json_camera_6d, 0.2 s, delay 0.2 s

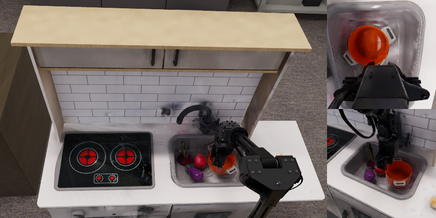R 156 149 965, -7 63 77, 3 78 -63, 26. Camera 858, 8 -62 -78
{"arm": {"position": [0.156, 0.149, 0.965], "rotation": [0.997, 0.024, 0.072, 0.027, 0.777, -0.629], "gripper": 0.026}}

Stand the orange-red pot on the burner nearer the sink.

{"arm": {"position": [0.162, 0.158, 0.966], "rotation": [0.960, 0.256, -0.117, -0.271, 0.735, -0.621], "gripper": 0.026}}
